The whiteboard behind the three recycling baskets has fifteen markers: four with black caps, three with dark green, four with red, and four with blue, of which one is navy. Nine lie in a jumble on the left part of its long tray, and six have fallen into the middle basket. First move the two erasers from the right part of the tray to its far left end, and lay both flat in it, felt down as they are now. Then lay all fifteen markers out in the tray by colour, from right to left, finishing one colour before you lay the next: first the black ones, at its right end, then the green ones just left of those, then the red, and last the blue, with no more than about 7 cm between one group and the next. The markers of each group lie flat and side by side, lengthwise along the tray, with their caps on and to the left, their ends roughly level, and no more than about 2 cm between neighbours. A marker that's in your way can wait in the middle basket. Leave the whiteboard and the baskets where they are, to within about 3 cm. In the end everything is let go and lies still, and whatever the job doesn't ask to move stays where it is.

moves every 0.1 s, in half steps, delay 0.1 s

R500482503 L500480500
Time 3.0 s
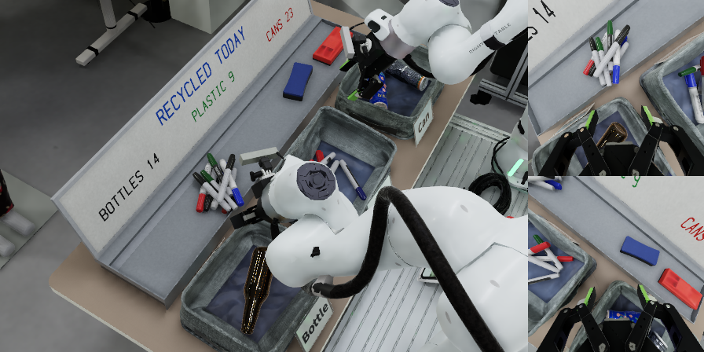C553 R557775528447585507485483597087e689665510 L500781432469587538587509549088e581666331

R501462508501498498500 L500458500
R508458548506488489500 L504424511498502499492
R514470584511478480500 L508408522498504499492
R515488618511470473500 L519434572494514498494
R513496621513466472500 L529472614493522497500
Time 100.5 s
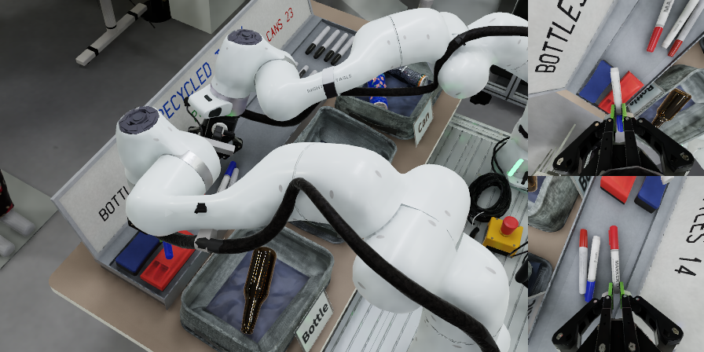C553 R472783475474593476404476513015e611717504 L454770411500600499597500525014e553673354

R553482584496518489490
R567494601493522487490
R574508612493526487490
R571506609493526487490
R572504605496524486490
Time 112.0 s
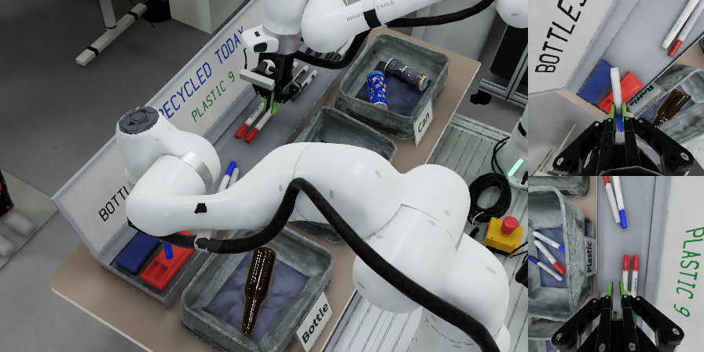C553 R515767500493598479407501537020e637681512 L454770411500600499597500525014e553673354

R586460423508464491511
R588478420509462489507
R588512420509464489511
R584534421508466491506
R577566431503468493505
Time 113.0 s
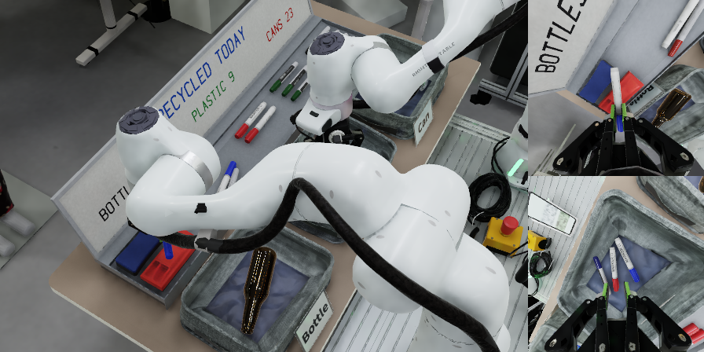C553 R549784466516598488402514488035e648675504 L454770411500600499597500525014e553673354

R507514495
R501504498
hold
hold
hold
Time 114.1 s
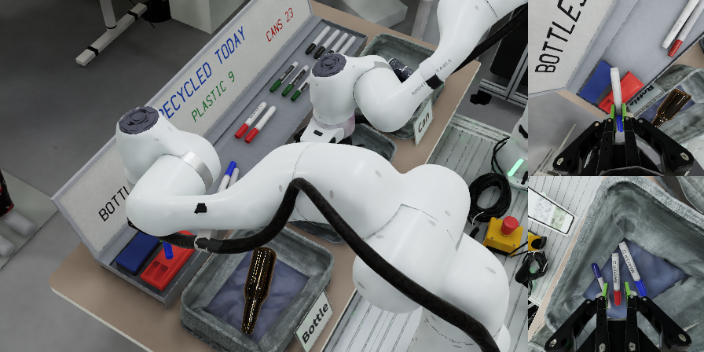C553 R552796465516598489402515486035e644677503 L454770411500600499597500525014e553673354

R504528495
R501516498
R501510498
R501502498499500502465
R501502498499500502465
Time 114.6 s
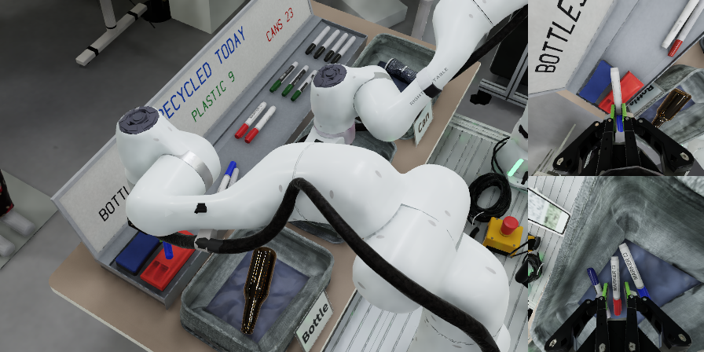C553 R552799464516598489402514486033e643677503 L454770411500600499597500525014e553673354

R503502500500500500467
R503500500498500499477
R503484500498500499485
R503466500498500499485
R500436503503514500485
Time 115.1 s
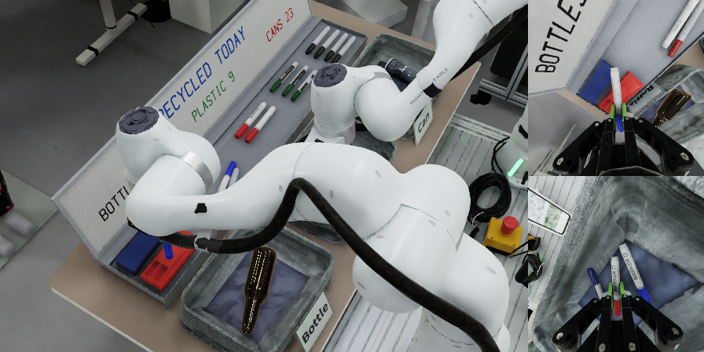C553 R552797464516598489402514486015e644677503 L454770411500600499597500525014e553673354

R501418506507528498490
R498410512511548496490
R496410515513562493490
R493410515515566494490
R493408515515566494490
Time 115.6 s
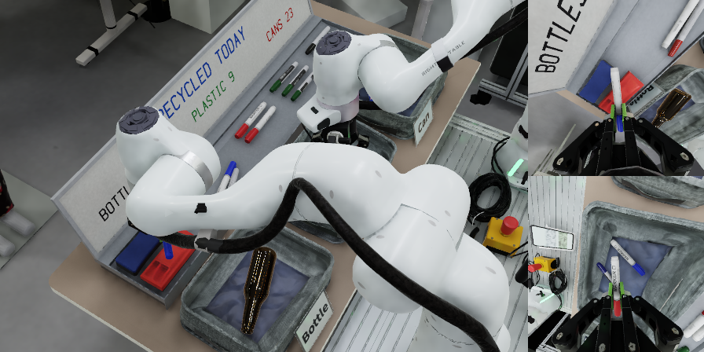C553 R551774467515598491407517533015e651673504 L454770411500600499597500525014e553673354

R493412515517566495490
R495420516515566494490
R491434518515566497490
R488444518514566499490
R484456520514566499490
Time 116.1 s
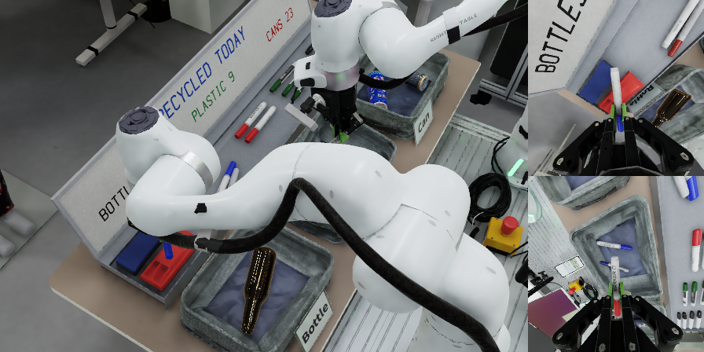C553 R548755472513599495445511583015e653672504 L454770411500600499597500525014e553673354

R482464522513566497490
R477478525514566499490
R475486524514568499490
R474494523513568500490
R473496524513566500490
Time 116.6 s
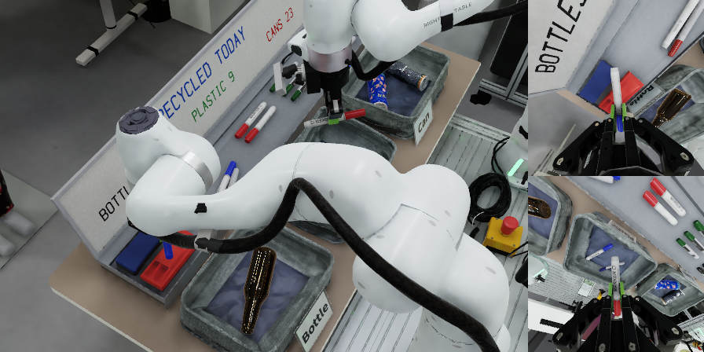C553 R542749478512599499506501600015e650674504 L454770411500600499597500525014e553673354

R473500527513566500490
R473500524513566500490
R471504526513566503490
R469508529513568503490
R467518528512568504490
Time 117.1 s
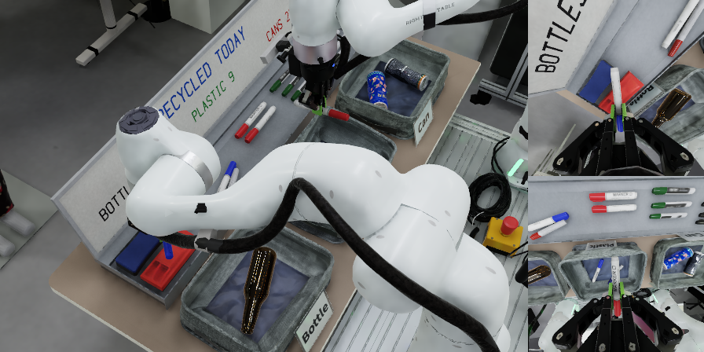C553 R535750485511599503564491577015e644677504 L454770411500600499597500525014e553673354

R463524529512566504490
R461534533512566504490
R459538531511568506490
R455550533511566506490
R454558535512566507490
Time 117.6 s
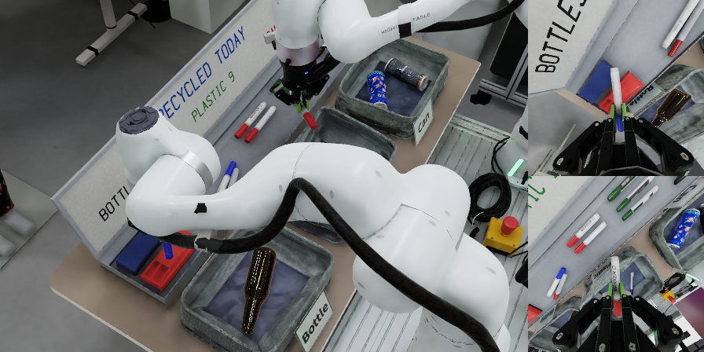C553 R525759494510599506597489523015e637682504 L454770411500600499597500525014e553673354

R450566537512566507490
R449568538511566509490
R451566538509566508490
R451564535508564509490
R461550525507550508490
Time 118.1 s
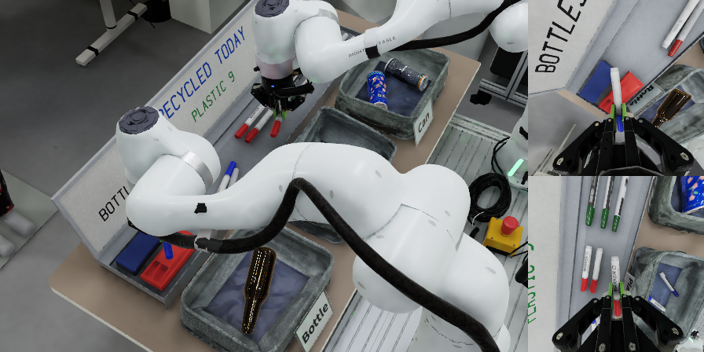C553 R512779505508599511591497458015e627691502 L454770411500600499597500525014e553673354

R471536517506534505490
R488510506503516503490
R494500501
R503496500
R503498500
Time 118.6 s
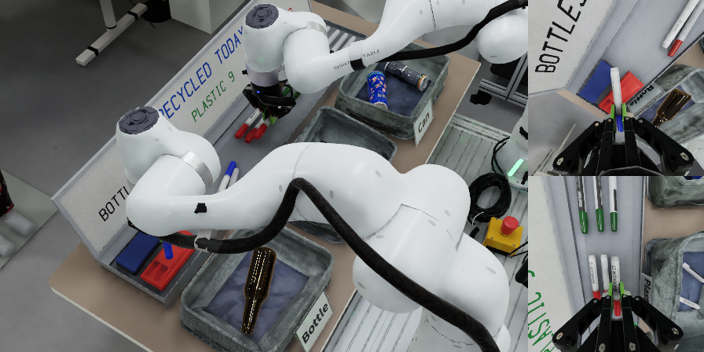C553 R509782506507599512586500448015e623695502 L454770411500600499597500525014e553673354

hold
hold
hold
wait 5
R500516500
R502532501
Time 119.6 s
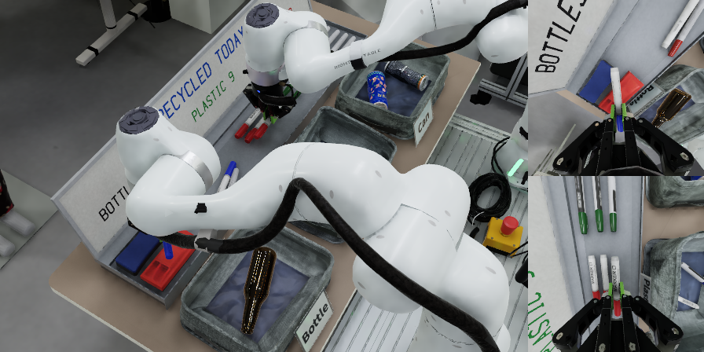C553 R510782506508599512586500448015e623695501 L454770411500600499597500525014e553673354

R499538502
R497530500
R497512497
R498504499
R498500499500502500514
